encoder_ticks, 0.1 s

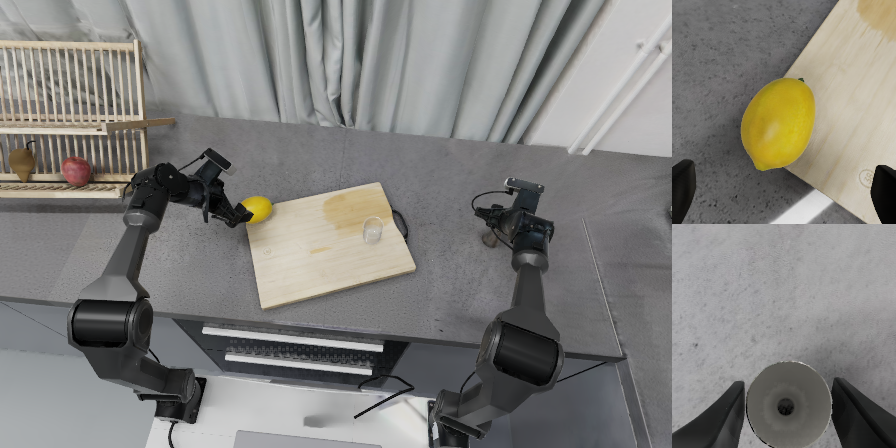R joints -17 92 -72 3 34 -4, 423 -412 102, 63 -18 -76, -26 -97 1, 50. L joints 3 89 -80 -28 63 48, 380 226 129, 42 -36 -83, -61 -79 4, 97. Camera -126 -37 883, 53 3 -85, 9 -100 2
1853,3090,1228,2087,2432,2003,50,2088,3060,1141,1730,2760,2598,97

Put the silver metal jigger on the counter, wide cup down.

1854,3094,1229,2059,2379,2014,72,2083,3073,1147,1741,2724,2610,100
